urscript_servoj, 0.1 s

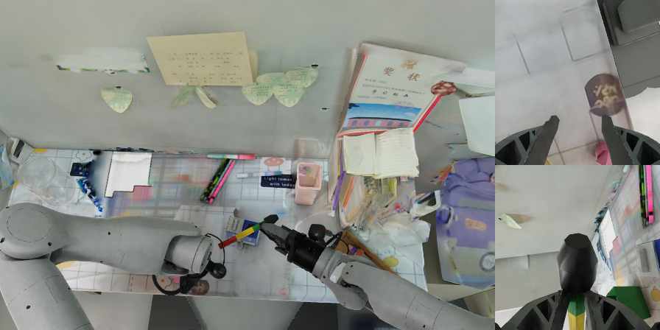R joints -39 -19 -10 -115 145 3 25, 365 -45 190, 52 84 -16, -16 -9 -98, 14. L joints -4 -51 40 -119 -34 49 -31, 273 111 63, 0 0 -100, -94 33 0, 40. Camera 66 -32 1227, 41 2 -91, 4 -100 -1
servoj([-0.6795, -0.3253, -0.1726, -2.0090, 2.5361, 0.0566, 0.4307]) # right
rq_move(212) # right
servoj([-0.0614, -0.8927, 0.6927, -2.0781, -0.5852, 0.8523, -0.5435]) # left
rq_move(131) # left

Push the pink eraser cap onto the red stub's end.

rq_move(255) # right
servoj([-0.0897, -0.8480, 0.7300, -2.1016, -0.5554, 0.8240, -0.5536]) # left
rq_move(132) # left
